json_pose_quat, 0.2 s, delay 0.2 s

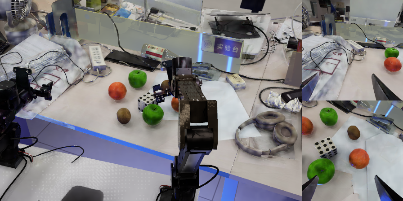R 319 -194 165, 70 27 -66, 47 -87 15, 88. L 243 296 166, 100 -2 -9, -2 -100 1, 88. Camera -703 -394 952, 75 21 -62, 27 -96 0
{"right": {"position": [0.319, -0.194, 0.165], "rotation": [0.035, -0.875, -0.252, -0.412], "gripper": 0.088}, "left": {"position": [0.243, 0.296, 0.166], "rotation": [0.011, 0.739, -0.002, 0.674], "gripper": 0.088}}

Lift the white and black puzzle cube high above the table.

{"right": {"position": [0.353, -0.129, 0.151], "rotation": [0.053, -0.881, -0.414, -0.224]}}
